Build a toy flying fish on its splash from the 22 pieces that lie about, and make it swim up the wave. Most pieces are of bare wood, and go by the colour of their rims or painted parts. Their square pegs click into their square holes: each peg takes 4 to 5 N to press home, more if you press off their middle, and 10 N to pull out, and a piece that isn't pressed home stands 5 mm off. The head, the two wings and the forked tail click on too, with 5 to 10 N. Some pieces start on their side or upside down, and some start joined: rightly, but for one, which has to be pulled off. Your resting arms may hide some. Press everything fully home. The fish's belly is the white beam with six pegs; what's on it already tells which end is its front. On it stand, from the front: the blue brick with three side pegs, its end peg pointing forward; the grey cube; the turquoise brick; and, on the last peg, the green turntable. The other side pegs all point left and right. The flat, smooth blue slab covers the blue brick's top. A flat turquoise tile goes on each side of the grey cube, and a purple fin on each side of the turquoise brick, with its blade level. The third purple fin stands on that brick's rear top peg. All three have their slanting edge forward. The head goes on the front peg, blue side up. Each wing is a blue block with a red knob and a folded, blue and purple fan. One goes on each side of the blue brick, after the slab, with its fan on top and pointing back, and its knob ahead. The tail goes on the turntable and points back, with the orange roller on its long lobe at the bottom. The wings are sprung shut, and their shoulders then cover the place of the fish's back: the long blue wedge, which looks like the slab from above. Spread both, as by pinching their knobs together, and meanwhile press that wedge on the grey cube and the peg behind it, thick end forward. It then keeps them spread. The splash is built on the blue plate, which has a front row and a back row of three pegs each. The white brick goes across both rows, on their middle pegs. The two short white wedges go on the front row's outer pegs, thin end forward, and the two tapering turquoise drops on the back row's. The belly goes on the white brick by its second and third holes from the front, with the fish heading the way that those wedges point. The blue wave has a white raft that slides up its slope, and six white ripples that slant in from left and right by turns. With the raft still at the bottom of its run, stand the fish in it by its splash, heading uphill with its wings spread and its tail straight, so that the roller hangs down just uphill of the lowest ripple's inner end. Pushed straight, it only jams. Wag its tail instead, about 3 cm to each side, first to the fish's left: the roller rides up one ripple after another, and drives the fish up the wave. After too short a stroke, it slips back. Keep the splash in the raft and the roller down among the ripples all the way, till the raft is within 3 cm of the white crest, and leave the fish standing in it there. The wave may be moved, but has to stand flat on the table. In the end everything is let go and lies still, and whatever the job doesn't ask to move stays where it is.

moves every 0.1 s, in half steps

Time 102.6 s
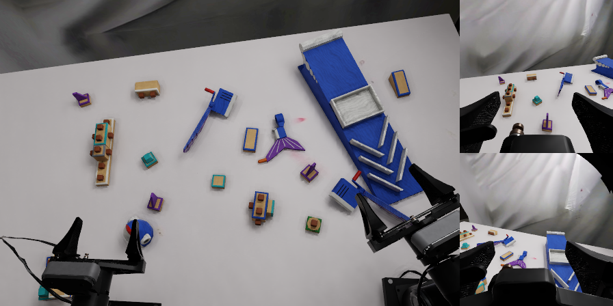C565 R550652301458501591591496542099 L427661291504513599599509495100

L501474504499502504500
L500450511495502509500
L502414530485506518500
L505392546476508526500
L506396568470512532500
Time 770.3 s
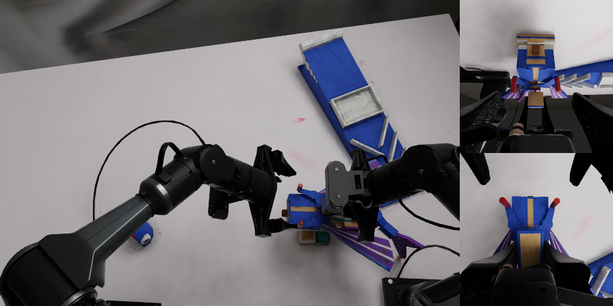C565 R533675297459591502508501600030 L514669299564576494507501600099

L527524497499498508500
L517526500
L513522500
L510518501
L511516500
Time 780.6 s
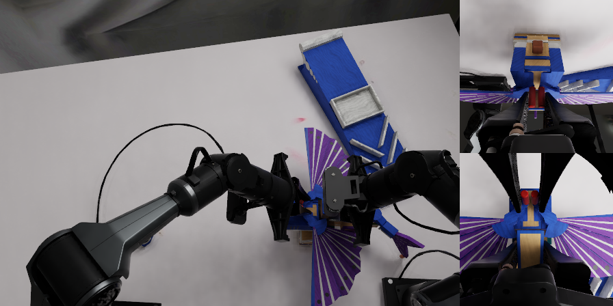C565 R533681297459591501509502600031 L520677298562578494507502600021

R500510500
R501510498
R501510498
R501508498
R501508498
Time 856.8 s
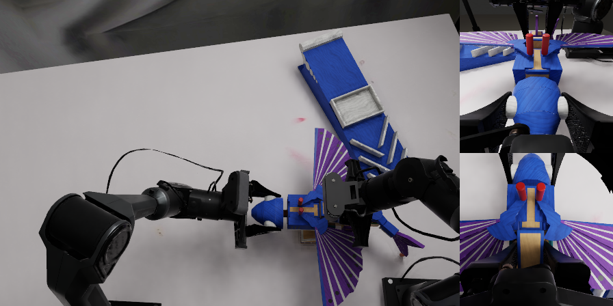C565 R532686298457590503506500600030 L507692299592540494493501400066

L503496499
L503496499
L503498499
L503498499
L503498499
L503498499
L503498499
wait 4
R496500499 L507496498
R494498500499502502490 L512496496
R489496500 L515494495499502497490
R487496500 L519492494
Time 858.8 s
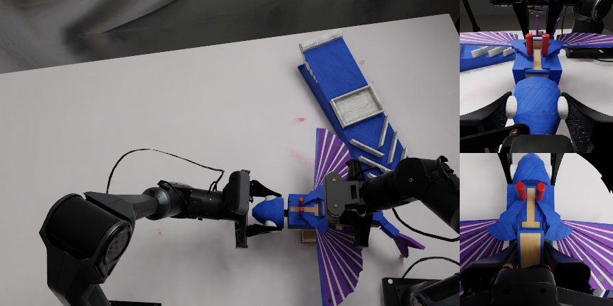C565 R533686297457590503508500600031 L507692299592540494493502400066

R473492499500500506490 L530488487500506494490
R473492499500500506490 L530488487500504494490
R473492499499500508490 L530488487500504494490
R473492499499498508490 L530488487500506494490
R473492499499498508490 L531488485500506494490
R473492499499498508490 L530488487500504494490
R473492499499498508490 L531488485500506494490
R473492499499498508490 L531488485500506494490
R473492499499498508490 L530488487500506494490
R473492499499498508490 L530488487500506494490
R473492499499498508490 L530488487500506494490
R473492499499498508490 L530488487500506494490
R469492498499498508490 L530486487500506494490
R466490499499498508490 L530488487500506494490
R464490500499500508490 L530488487500506494490
R460490499499500510490 L530488487500506494490
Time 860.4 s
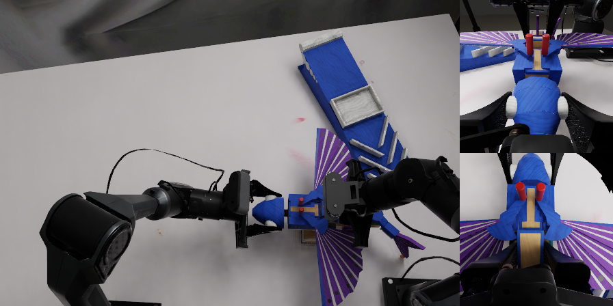C565 R533686297458591503508500600031 L507692299592540495493502400066

R460490499500498511490 L530486487500506494490
R462490499500498511490 L531486485500506494490
R462490499500498511490 L531488485500506494490
R462490499500498511490 L530488487500506494490
R462490499500498511490 L530486487500506494490
R462490499500498511490 L530486487500506494490
R462490499500498511490 L531488485500506494490
R462490499500498511490 L531488485500506494490
R462490499500498511490 L531488485500506494490
R462490499500498511490 L530486487500506494490
R462490499500498511490 L530488487500506494490
R462490499500498511490 L530488487500504494490
R462490499500498511490 L531486485500506494490
R462490499500498511490 L531486485498508493490
R462490499500498511490 L531486485499510491490
R462490499500498511490 L530486487499510491490
R462490499500498511490 L530486487501510492490
R462490499500498511490 L531486485501508492490
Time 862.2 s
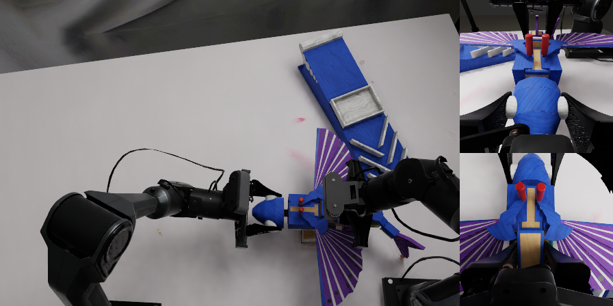C565 R533686297458591503508500600030 L507692299592539493492502400066

R462490499500498511490 L530486487501508492490
R462490499500498511490 L531486485499508491490
R462490499499498510490 L531486485499508491490
R462490499499498510490 L530486487501508492490
R462490499500498511490 L530486487500508494490
R462490499500498511490 L530486487500508494490
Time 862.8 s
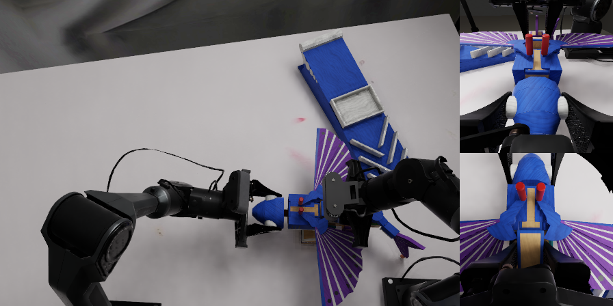C565 R533686297458591503508500600031 L507692299592539493492501400066

R462490499499498510490 L531486485501506492490
R462490499499498510490 L531486485501506492490
R462490499500498511490 L531486485500506494490
R462490499500498511490 L531486485500506494490
R471492498499498508490 L524490487500504494490
R477494498500498506490 L519492490
R482496498500498506490 L514492490499502496490
R486498497501496504490 L511494493501502498490
R492500497 L506496494501500498490
R497500497499496502490 L502496494500498500490
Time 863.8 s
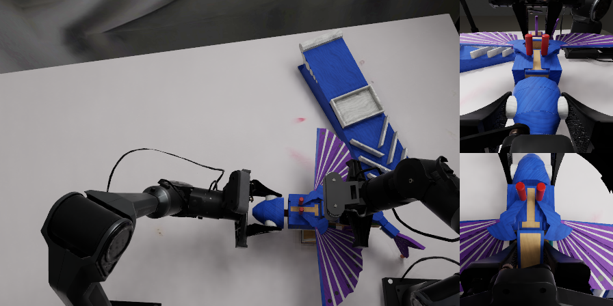C565 R533686297457590503508500600031 L508692299592539493492501400066

R499502497 L499498496
L501498496
L501498496
hold
hold
hold
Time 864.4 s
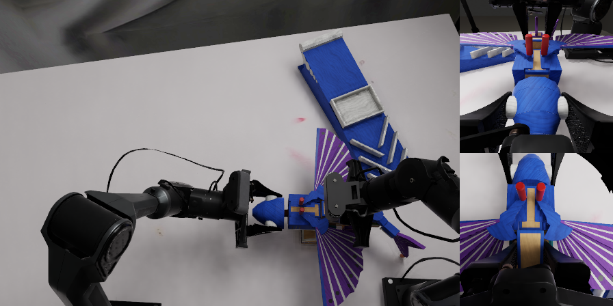C565 R533686297457590503507500600031 L508692299592539493492501400066

hold
hold
hold
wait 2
R496498499 L505498498
R492498499 L510496497
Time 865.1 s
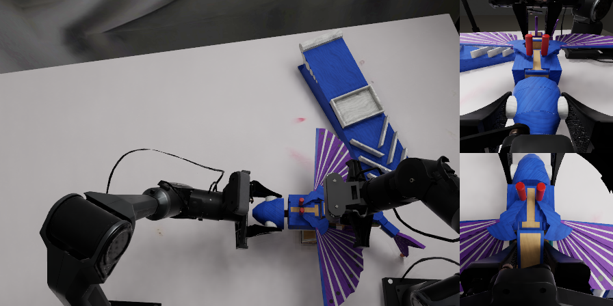C565 R533686297457590503507500600031 L508692299592539494493501400066

R489496500499502502490 L514496496499502497490
R485496501 L517494495
R481494500499500504490 L522492493499504496490
R479494499498500506490 L524490492499506496490
R477492498500500506490 L529490489499506496490
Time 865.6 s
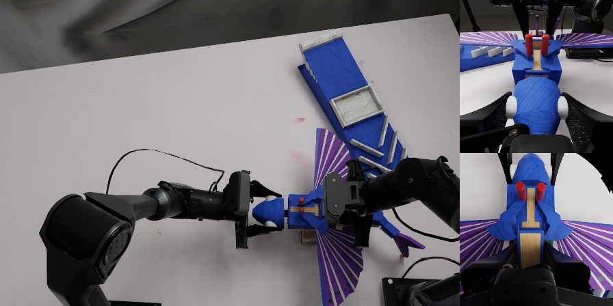C565 R533686297457590503507500600031 L508692299592540495493502400066

R473492499499500508490 L534488489500508494490
R473492499499500508490 L531488490500508494490
R475492500500500506490 L531488490500508494490
R475492500500500506490 L531488490500508494490
R475492500499500508490 L531488490500508494490
R475492500499500508490 L532488488500508494490
R475492500499500508490 L532488488500508494490
R475492500499500508490 L531488490500508494490
R475492500499500508490 L531488490500508494490
R475492500499500508490 L531488490500508494490
R475492500499500508490 L531488490500508494490
R475492500499500508490 L531488490500508494490
R475492500499500508490 L531488490500508494490
R475492500499500508490 L532488488500508494490
R470492500499500508490 L532488488500508494490
R468490499499500508490 L531488490500508494490
R464490500499500508490 L531488490500508494490
R462490499500500511490 L532488488500508494490
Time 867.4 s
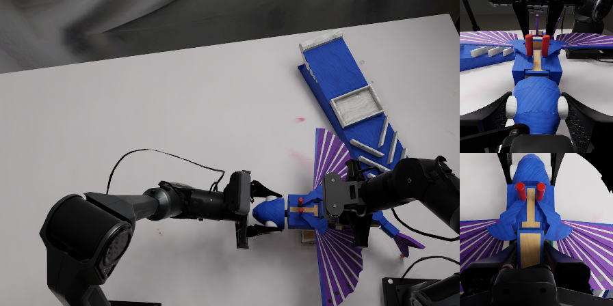C565 R533686297458591503507500600031 L508692299591540494494501400066

R464490500500500511490 L531488490500508494490
R471490498499502510490 L524488492500506494490
R471490498499502510490 L524488492500506494490
R471490498499502510490 L524488492500506494490
R471490498499502510490 L522488491500506494490
R471490498499502510490 L524488492500506494490
R471490498499502510490 L524488492500506494490
R471490498499502510490 L522488491500506494490
R471490498499502510490 L524488492500506494490
R471490498499502510490 L524488492500506494490
R471490498499502510490 L522488491500506494490
R471490498499502510490 L524488492500506494490
R471490498499502510490 L524488492500506494490
R477492498499502508490 L520490492502506494490
R484494497498502506490 L515494495501506496490
R492496497 L512494496501506496490
R499498497499500504490 L510496497
R506500496 L504498499501504498490
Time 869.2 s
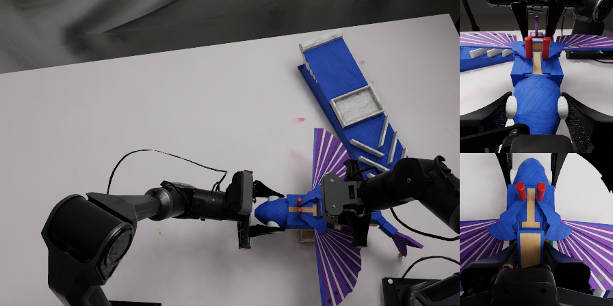C565 R532686298457590503506499600030 L509692299591540494493501400066

R510502495498500499490 L502500501
R510500497 L502500501501502498514
R509500499 L502500501501502498514
R509500499 L502500501501504498511
R509500499 L494506504
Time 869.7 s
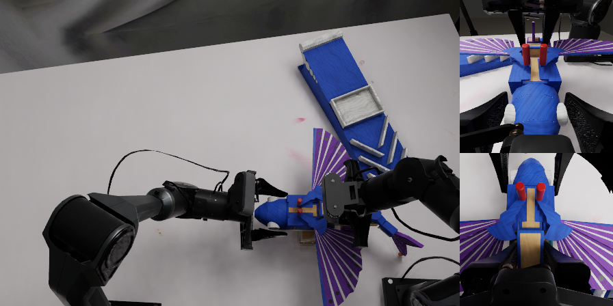C565 R532686297456590503505499600031 L510690298592538493491502400078

R509500499 L491510507
R508500501 L489512507
R508500501 L472506507
R508500501 L454498509
R508500501 L440492509
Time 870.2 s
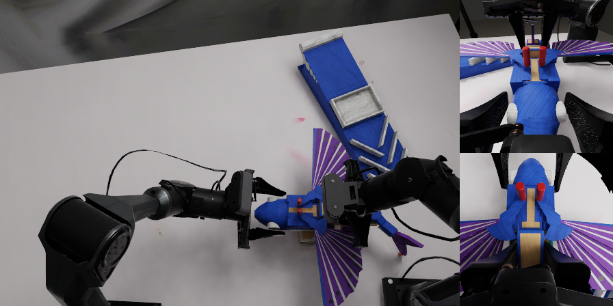C565 R532686297456590503505499600031 L508689298592537492490503401078

R508500501 L432490508
R508500501 L430492507496498505500
R507500498 L430492505496498505500
R506500500 L431492503494498504500
R506500500 L431492503494498504500
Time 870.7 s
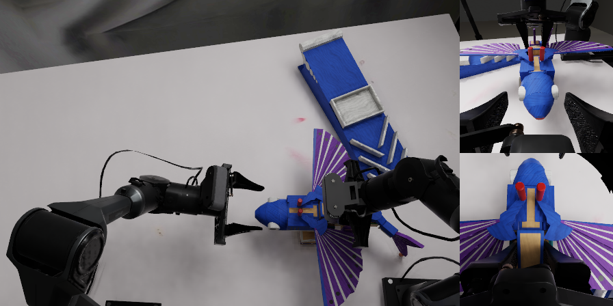C565 R532686297456590503505500600031 L498684300593537493490504401078

R506500500 L449482507501494503500
R504500499 L466472513508492501500
R504500499 L477454524516486497500
R504500499 L481442531522484493500
R504500499 L481454529517484495500
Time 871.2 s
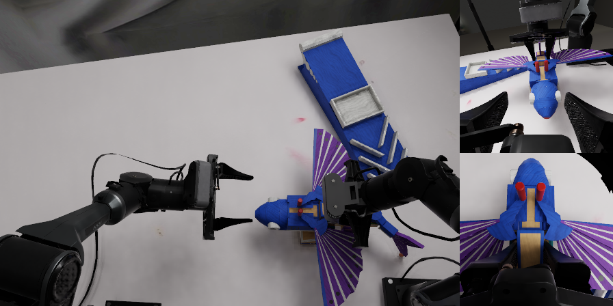C565 R532686297456590502506500600031 L493673303594533500495516401078

R506500500 L480452533517482493500
R504500499 L480444538522482493500
R504500501 L481456536518484496500
R504500501 L482450540521482495500
R504500501 L480442546525478494500
